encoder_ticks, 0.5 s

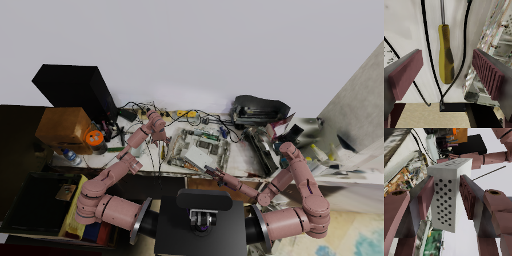R joints -29 76 -31 -117 -52 72 29, 292 -34 155, 48 87 -11, 16 3 99, 31. L joints -136 -93 115 -80 -29 114 -52, 470 256 72, -2 -5 -100, 5 -100 5, 59. Camera -154 25 1254, 55 3 -84, 6 -100 0
1716,2917,1694,714,1460,2867,2375,31,501,987,3358,1139,1719,3346,1457,59

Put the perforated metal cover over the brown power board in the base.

1978,2955,1550,845,1477,2599,2626,0,501,987,3358,1139,1719,3346,1457,60
